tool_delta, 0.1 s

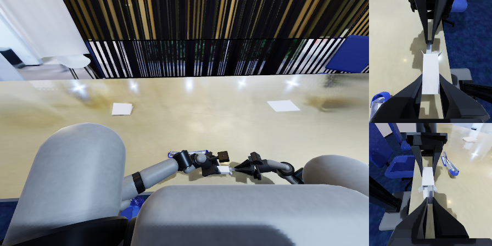R 259 599 260, -90 42 6, 6 -1 100, 10. L 165 602 259, 70 71 -2, -2 -1 -100, 31. Base. Camera 672, 0 72 69, 100 0 0

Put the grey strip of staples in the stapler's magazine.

R498499490500500501494 L500500500500500500489 B500500500
